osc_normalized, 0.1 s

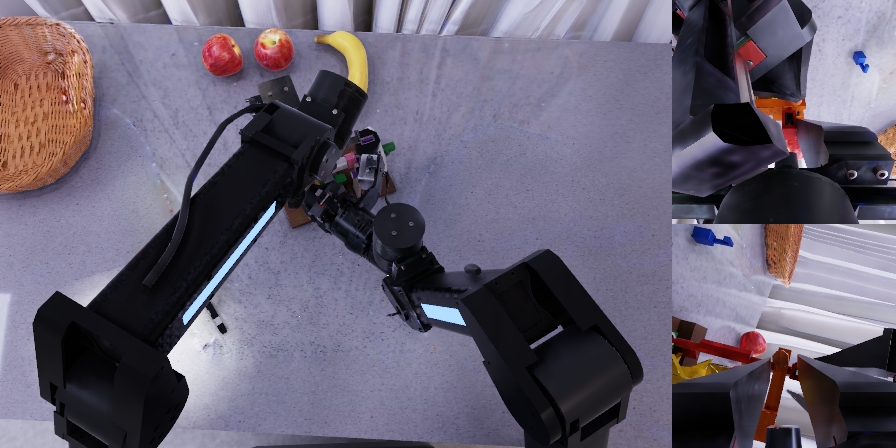R 438 43 143, 66 74 -14, -6 23 97, 21. L 474 48 163, 45 17 -87, -32 95 2, 24. Camera 156 -5 766, 34 -1 -94, -3 -100 0

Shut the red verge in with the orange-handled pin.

[-0.058, -0.064, 0.016, -0.011, -0.028, 0.009, 0.53, -0.009, -0.003, 0.008, 0.001, 0.005, -0.002, 0.44]
